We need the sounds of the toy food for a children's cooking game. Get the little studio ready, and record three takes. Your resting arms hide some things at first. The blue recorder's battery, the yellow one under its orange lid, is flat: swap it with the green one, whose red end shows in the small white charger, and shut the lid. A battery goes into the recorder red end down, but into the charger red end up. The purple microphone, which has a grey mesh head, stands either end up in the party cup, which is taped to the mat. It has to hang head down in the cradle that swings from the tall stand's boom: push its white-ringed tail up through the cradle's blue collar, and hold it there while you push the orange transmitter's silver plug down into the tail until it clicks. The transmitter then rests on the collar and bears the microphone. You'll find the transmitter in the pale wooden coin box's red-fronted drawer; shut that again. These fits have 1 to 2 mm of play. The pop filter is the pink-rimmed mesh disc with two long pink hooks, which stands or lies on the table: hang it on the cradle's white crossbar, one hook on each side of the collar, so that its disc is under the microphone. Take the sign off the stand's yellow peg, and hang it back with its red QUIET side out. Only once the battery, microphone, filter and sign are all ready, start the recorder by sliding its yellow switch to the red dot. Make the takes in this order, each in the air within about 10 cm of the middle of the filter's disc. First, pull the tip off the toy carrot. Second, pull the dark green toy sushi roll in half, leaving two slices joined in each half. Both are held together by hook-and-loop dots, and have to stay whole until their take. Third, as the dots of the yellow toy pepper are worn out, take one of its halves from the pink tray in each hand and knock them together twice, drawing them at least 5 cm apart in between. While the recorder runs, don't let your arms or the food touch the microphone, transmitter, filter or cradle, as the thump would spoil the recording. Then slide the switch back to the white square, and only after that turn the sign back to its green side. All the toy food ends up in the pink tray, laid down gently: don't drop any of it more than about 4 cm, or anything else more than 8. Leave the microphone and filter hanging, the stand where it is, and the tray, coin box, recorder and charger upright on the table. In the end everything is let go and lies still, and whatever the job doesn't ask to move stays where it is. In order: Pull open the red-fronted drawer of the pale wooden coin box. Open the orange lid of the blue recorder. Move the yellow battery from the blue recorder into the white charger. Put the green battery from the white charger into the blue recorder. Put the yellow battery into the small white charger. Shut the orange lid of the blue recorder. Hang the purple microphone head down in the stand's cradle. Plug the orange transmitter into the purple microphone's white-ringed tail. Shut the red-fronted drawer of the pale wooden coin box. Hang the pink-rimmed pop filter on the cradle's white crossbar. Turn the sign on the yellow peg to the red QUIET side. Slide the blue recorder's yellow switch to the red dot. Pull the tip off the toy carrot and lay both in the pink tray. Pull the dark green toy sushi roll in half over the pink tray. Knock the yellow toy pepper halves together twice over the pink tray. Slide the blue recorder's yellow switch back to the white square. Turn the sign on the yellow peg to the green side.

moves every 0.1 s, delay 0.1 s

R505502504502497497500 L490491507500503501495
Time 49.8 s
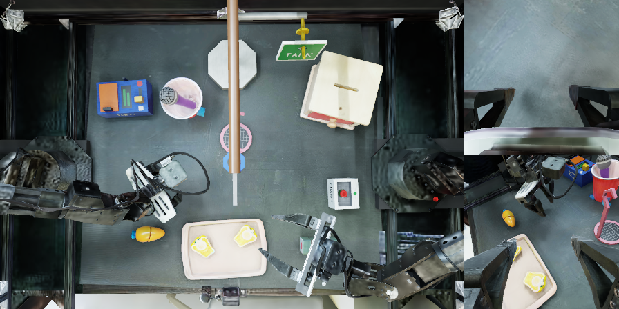C587 R514658218413536534542517589060 L461708243531593521440502580060

R509505507504494493500 L480483515500507502495
R512503510504492492500 L475476521500507501500
R509501510503495494500 L481481517499504500500
R509501509503495494500 L480481516499504501494
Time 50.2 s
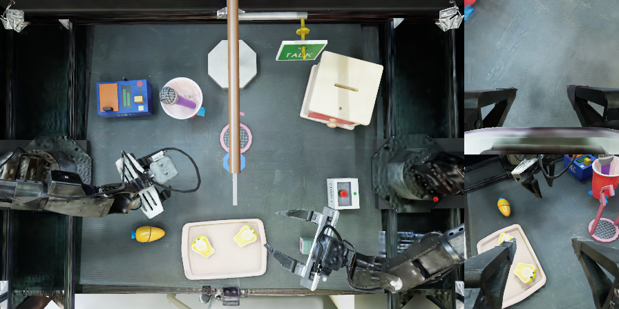C587 R517661220414541530537510593060 L455702247531593518448500586056

R511503509504493493500 L477478518499507502494
R512503510504492492500 L475475521499507502500
R508501508503495494500 L483482515498503501500
R508501508503495494500 L482484515498504501494
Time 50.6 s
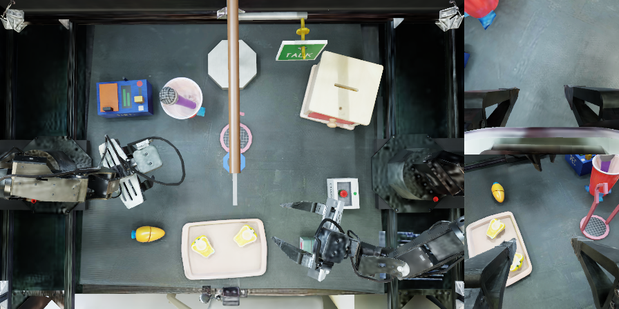C587 R521663223416548525529501596060 L447695253530594515457499590051

R510503508503493492500 L478483519499507502494
R512503510504492491500 L475479524499507502500
R508502507502495494500 L482486517499503501500
R508502506502495494495 L482491519499504501493
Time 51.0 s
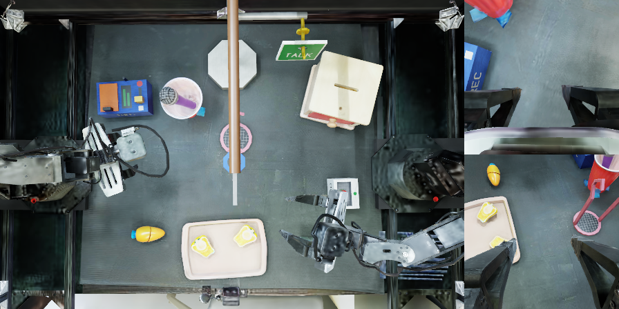C587 R524665226419555522521493597060 L440689260529595512466499594045

R510504507503493493495 L480493523499507502493
R511504509503492492500 L475494531498507502500
R508502506501495495500 L483495522498503501500
R508502506502495494500 L486498523498503501495
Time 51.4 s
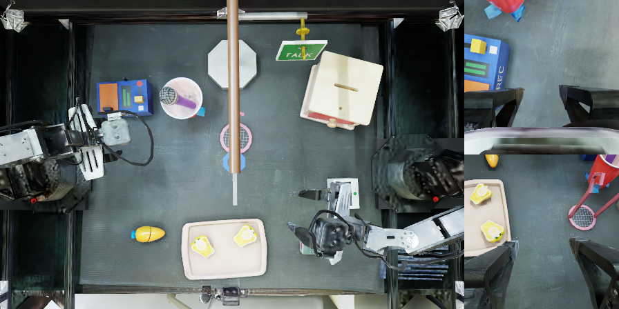C587 R528667228423561518512486598056 L432686268528596509476498597039

R509503506503493493500 L486500526499507501495
R510503509504493492500 L483499535499506501500
R507502507502496494500 L489498527498503500500
R508502506502495494500 L490500527498504500494
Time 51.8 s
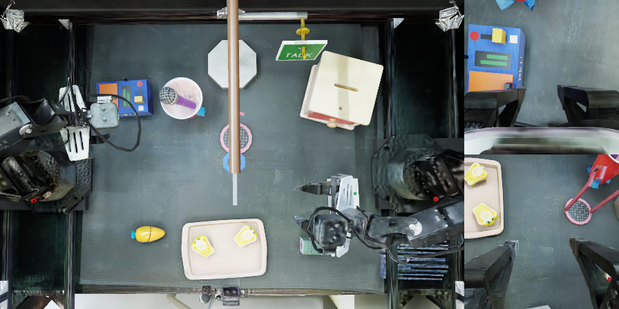C587 R531669231427567515502480598056 L425687277526597505486498599034

R510502507503492492500 L487504529499507501494
R509501508503492492500 L484505533499506501500
R511502511504492490500 L492516524499503500500
R512501511505490489500 L501527515
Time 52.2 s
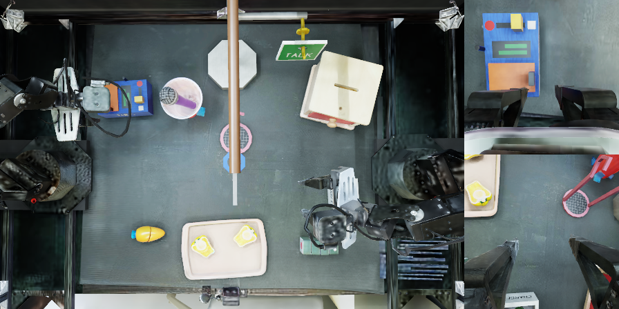C587 R535671234434574513490474596056 L419689286524597502495499600029

R512501513505489488495 L505522507
R512503513506489487495 L503511502
R512505514506489486495 L501503501
R512508514506488485500
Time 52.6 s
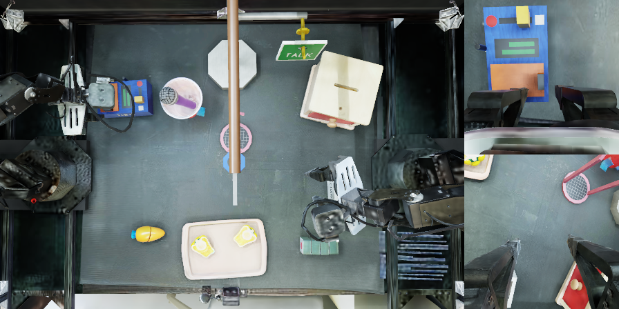C587 R541674240446583512470467590051 L420695288524597501496499600029

R511509515506488485500
R510508516506488486500
R509508516506488486500
R509508517507488486500
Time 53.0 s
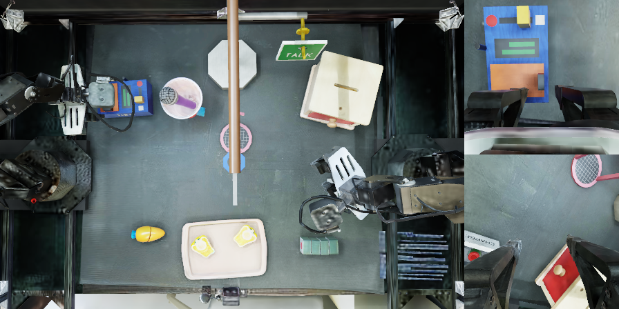C587 R547679246461591513449467579050 L420695288524597501496500600029

R508509517507488486500
R508508517507488486500
R508509518507488486495
R507509519508488486495
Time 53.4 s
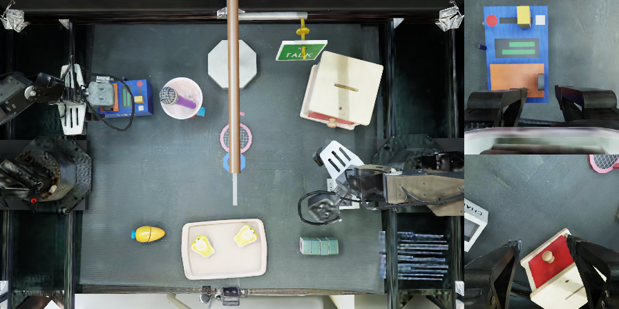C587 R552683253477596518431471567049 L420696288525597501495500600029

R509511519508488486500
R511512519508487485500
R513513520507487484500
R514514520507487484500
